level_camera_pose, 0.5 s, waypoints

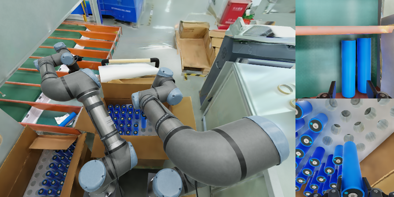R 7 788 490, -31 92 -23, 62 1 -79, 35. L -521 918 916, 21 98 -3, 97 -21 -12, 50. Camera 1063, 2 79 62, 100 -3 0
R502697372469592477562501421035 L370730479521598497597479488050

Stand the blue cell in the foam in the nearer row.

R501707372469592477562501421000 L369742479544589494589455489050
